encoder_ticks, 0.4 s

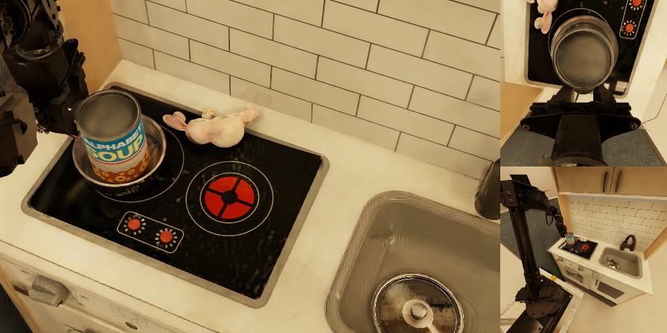R joints 32 37 -14 -1 68 -69, 347 212 74, 2 -8 -100, -98 -20 -1, 24. Camera 21 -141 629, 51 24 -82, 42 -91 0
2415,2467,1893,2039,2818,1265,24

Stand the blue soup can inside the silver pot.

2414,2470,1886,2044,2818,1262,51
